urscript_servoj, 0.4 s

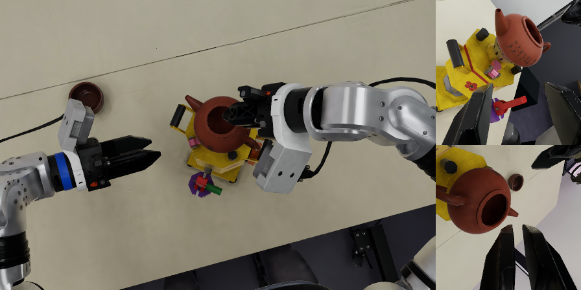R joints -114 -73 80 -6 17 -24 53, 290 -21 271, 29 62 -73, 15 72 67, 9. L joints -62 69 -31 16 -85 68 -59, 287 99 212, 10 -96 -26, -60 -27 75, 44. Camera 139 34 833, 21 -5 -98, -22 -97 0
servoj([-1.9837, -1.2668, 1.4010, -0.1079, 0.3035, -0.4176, 0.9329]) # right
rq_move(227) # right
servoj([-1.0898, 1.2036, -0.5436, 0.2866, -1.4922, 1.1782, -1.0335]) # left
rq_move(115) # left

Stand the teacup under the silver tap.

servoj([-1.8177, -1.5854, 1.4050, -0.3744, 0.1981, -0.4329, 0.5976]) # right
rq_move(166) # right
servoj([-0.9778, 1.2418, -0.4760, 0.2213, -1.5597, 1.1014, -0.7948]) # left
rq_move(71) # left
